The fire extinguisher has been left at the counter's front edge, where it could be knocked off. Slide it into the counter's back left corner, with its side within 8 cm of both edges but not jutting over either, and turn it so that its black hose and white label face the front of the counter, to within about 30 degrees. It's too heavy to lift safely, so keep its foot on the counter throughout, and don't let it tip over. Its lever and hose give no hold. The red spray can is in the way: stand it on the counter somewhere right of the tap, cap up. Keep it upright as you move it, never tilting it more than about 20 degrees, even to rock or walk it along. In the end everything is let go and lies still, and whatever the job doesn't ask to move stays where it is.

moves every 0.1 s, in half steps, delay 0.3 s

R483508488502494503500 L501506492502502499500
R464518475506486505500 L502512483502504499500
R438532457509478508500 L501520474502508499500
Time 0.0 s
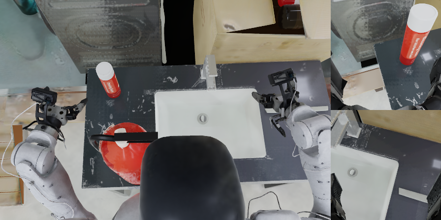C571 R587739355477556579595497530121e623742238 L418737349524528593597501474120e433764233

R425540446510474510500 L502524469503510498500
R420544440510470513500 L500534460503510498500
R418544437510470513500 L501538454503512498500
R419546436511472512500 L500542450502512496500e482484426
R418546437511470512500 L500542450504512495500e474480422
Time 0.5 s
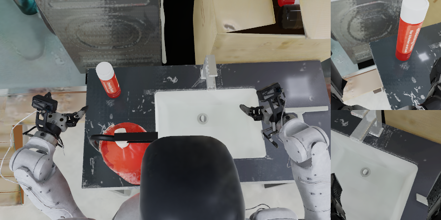C571 R571745344456546577587500550121e615749226 L419741343532524591594501466120e433763225

R418548437510470513494 L500548447500514497500
R418546437510472513494 L502546449500514497500
R416544435507474512495 L500542450503512498500
R416542435506476511500 L500542450504512495500e455458426
R416536435506480511500 L502544449502514496500e421436412
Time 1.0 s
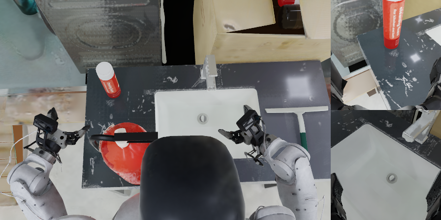C571 R549755328432531566570500572116e605752211 L420750330545519587589500454120e429759209

R415532434504484509500 L506552445499516498500
R414528429504488509500e488480457 L506550445500516497495
R413522428503490510500e500472460 L505548446502516496495e435434456
R412526423500488507500 L506548445500516497500e442438469
R413520428500490507500 L508548447500514497500
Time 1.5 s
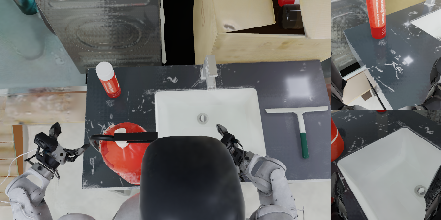C571 R528763312420520557558499582114e596752200 L421759318556512582582501443119e419748195

R413518428502494509500 L506544451502514496500
R413518428502494509500e491482474 L504540455502512496500e466468495
R417520430500492507500e498486484 L501534462500510497500e463466498
R420520430502490506500 L504530465499510498500
R438516447499494506500 L501522474499508498500
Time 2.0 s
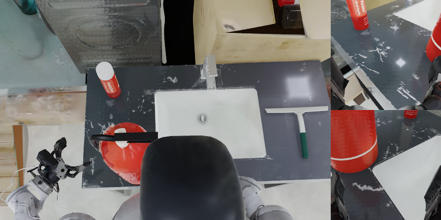C571 R509768296416515552552499585114e592748191 L423768306566508575575501434116e409738189

R456512461498496504500 L500516483500504497500e465470506
R478506481 L501508492e469472506
R492502493 L504510492
R500500500
hold
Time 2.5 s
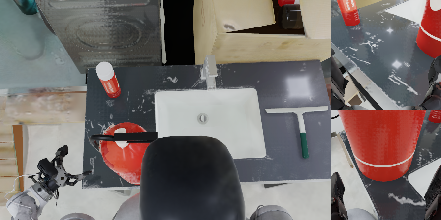C571 R493772283412511547547500588114e590746189 L423773300571505571571501429116e402732190

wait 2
R483508508
R466514515502500503500
R454512522
R446510525
R457504522
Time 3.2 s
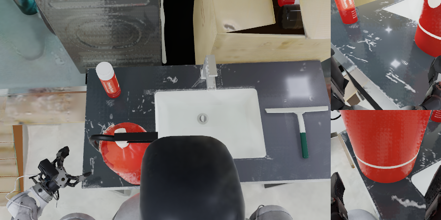C571 R490774284412510547547501588114e588748190 L423773299571506570570500429116e400730190

R470500517
R481500512
R484500509
R486500508
R486500508
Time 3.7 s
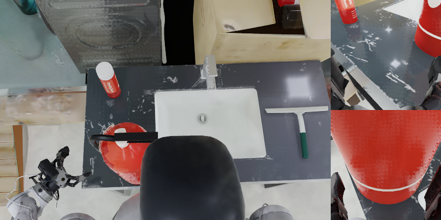C571 R480775288412509547547501588114e580754194 L423773299571506570570500429116e400730190

R488498511500496500500
R490496513500492500500
R488494521501486502500
R486492525501482502500
R484492532502480499500
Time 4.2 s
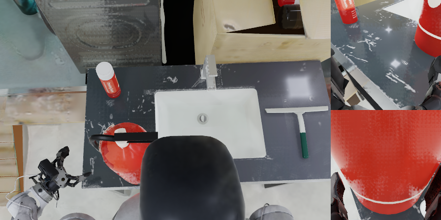C571 R477775290411509545545501589114e578758199 L423773299571506570570500429116e400730190

R480490537503478500500e505538584
R480490540503478500500e515536596
R480490540503478500500
R479488538504478502500
R476488538504478502500e513516608
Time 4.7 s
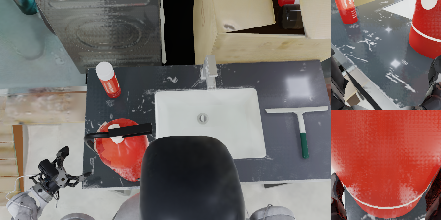C571 R473775296404510526526502596116e577765214 L423773299571506570570500429116e400730190

R474488539503476500500e520508617
R476490538504476499500
R475488536503478500500
R471488534501478502500e498488607
R469488536501476502507e502478613
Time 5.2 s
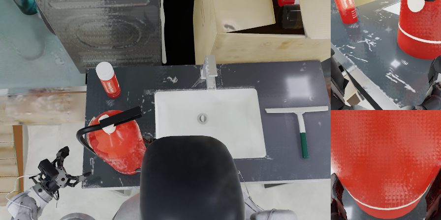C571 R468774303401510504504501600117e579768239 L423773299571506570570500429116e400730190

R472490533503476500500
R470488533504478502500
R467488532501478502500e497446620
R467488530503476500500e498426631
R469490528504476499500
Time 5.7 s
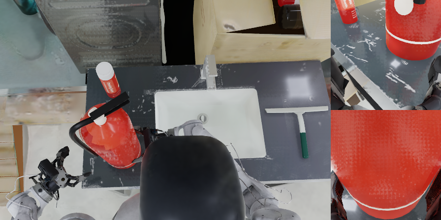C571 R461773310402509482482502598117e576762264 L423773299571506570570500429116e400730190

R467492530503476498500
R463490528504476499500e440386613
R463490528504476499500
R465492526505476496500
R468494524506480498500
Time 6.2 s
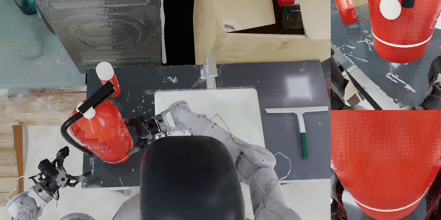C571 R453773315408507461461502592117e567744289 L423773299571506570570500429116e400730190

R473494520508484497500e361440492
R484496515509490496500
R491498512509494496500e464486492
R496498508506498498500
R498498504
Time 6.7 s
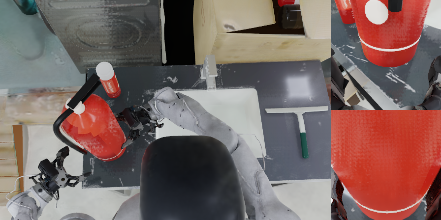C571 R447772318415507448448502585116e544726299 L423773299571506570570500429116e400730190

R498498504e508500504
R498498504e511500504
R498496504e511500504
R498496504e511500504
R498496504
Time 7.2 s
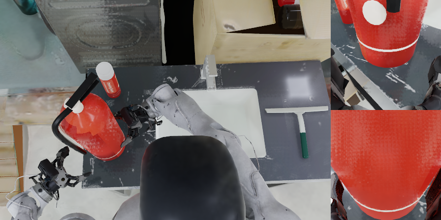C571 R447772319415509447447501585116e539724298 L423773299571506570570500429116e400730190

R498498504
R498498504
R498498504e511500504
R498496504e512500506
R498496504e514500505
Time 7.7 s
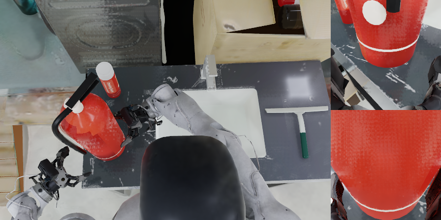C571 R447772319415509447447501585116e540724298 L423773299571506570570500429116e400730190

R498496504e514500505
R516490511500504500514
R534482519502508499500
R564462529502518496500
R584448532502526493500
R573444538501532494500
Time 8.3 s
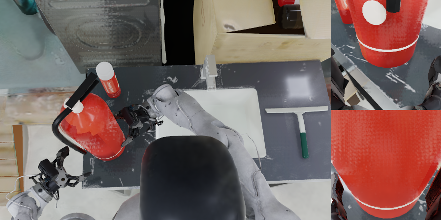C571 R450771320414510450450500586119e546718301 L423773299571506570570500429116e400730190

R548450541501534494500
R524462542499534496500
R512470549500536497500
R507476550500538497500
R506478548499538498500e544482495
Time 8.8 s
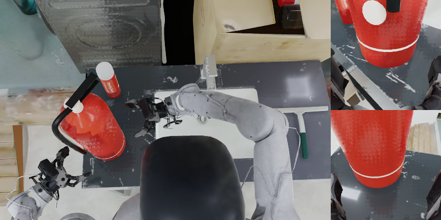C571 R463762330404515475475501597120e567698308 L423773299571506570570500429116e400730190

R506478548499536498500e541488494
R504476549499536498500
R504474549499536498500
R505476546499536498500
R505478546498536497500
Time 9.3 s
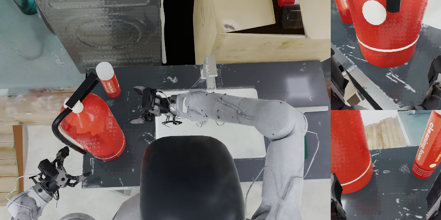C571 R465756346403518513514501599120e577692307 L423773299571506570570500429116e400730190

R504478545498534497500
R502480533502524499500e509504498
R500486523502518499500e509510498
R500494510498510501500
hold
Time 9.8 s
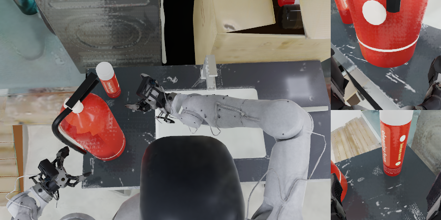C571 R466752358411521541542500591120e579689307 L423773299571506570570500429116e400730190

hold
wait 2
R480510510
R460518520
R443524528
R436526531
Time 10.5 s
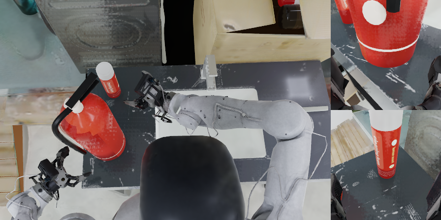C571 R465751361414521546548501588120e577691307 L423773299571506570570500429116e400730190

R438522531500500500494
R443516530500500500494
R446510531500500500489e450542497
R444508529500500500492e448542494
R456508525500502500493
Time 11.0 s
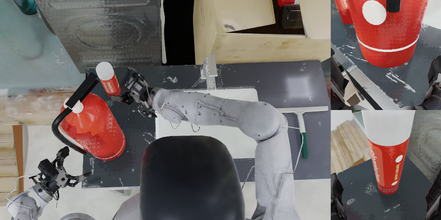C571 R450756368414521546547501588115e564699308 L423773299571506570570500429116e400730190

R464506519
R481504512500500500460
R495500504500500500460
R501500502500500500460
R501500502500500500460
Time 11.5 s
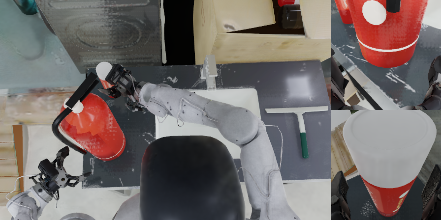C571 R440758373414521546547501588092e554706307 L423773299571506570570500429116e400730190

R500500503502500499460
R500500503502500499460
R501498502500500500460
R509480498
R519460496
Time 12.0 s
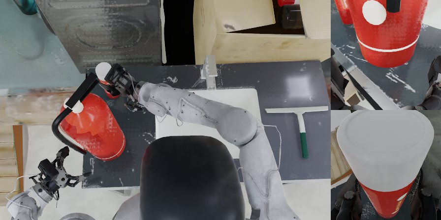C571 R440758373414521546547501588064e554705307 L423773299571506570570500429116e400730190

R526438498
R527426500
R516450501e532480503
R503474500e516500501
R497490500
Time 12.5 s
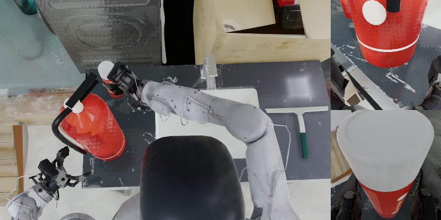C571 R445750372414522546547501588064e559700308 L423773299571506570570500429116e400730190

R497494500
R498494501
R498492501
R498494501
R498496501
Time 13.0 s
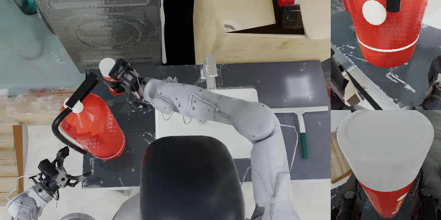C571 R445748372414522546547501588064e563699308 L423773299571506570570500429116e400730190

hold
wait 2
R525498494500504500490 L510502510502502499500
R551498484500508500490 L520504520503506498500
R575498474500510500490 L531506532505508496500e467502540
R589498466500512500490 L537508540504506495500e460500547
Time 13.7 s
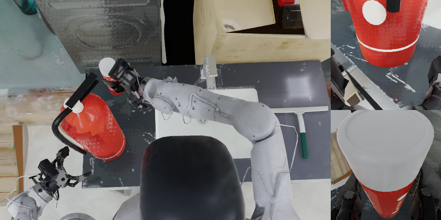C571 R447747371414521547548501588064e566698308 L424774300571505570570500429116e399731191

R600500463499512498490 L540510533500506497500
R603498460499512498490e604502475 L534506529
R604498459500514500490e606510468 L522500523e481496524
R604500459498516501490 L519496516e474484522
R602500456498514501490 L519500508
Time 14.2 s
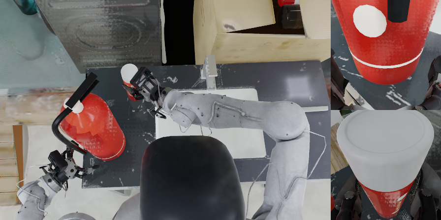C571 R470746364421521557558499581064e585694305 L432776308574503567567500426116e395732199

R604498459498514501490 L517500510
R606498461500514500490e592510439 L514496512
R604498459500514500490e592516429 L513496510e486494515
R606502461496516501490 L511496512e485490514
R607502462497516500490 L511496512500498500500
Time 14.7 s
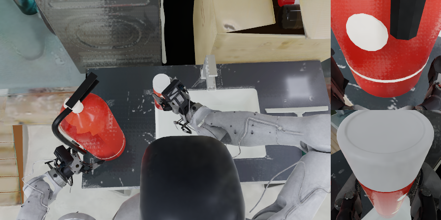C571 R495746356428520567568500573064e607694295 L435776311574502567567500426116e392732202

R608500477500516500490 L513492520502492499500
R610500487498518501490 L512488529503488500500
R612502496498520501490e557524392 L512486536503484500500
R612500499498520501490e547530390 L512486539502482499500
R613502500498520501490 L511486542503482498500
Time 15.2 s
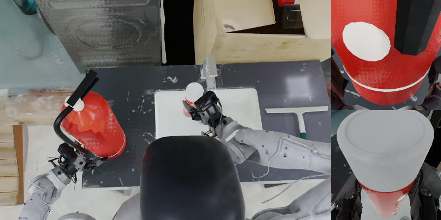C571 R522745349439520577578500562064e627696274 L438776314572503569569500428117e392732203

R610500500498520501490 L511484542504482499500
R606500515498520501490 L510484543504482499500
R603502528500520500490 L510484543504482499500
R594502555500520500490 L510484543503482498500
R582504573500520500490 L510484543503484498500
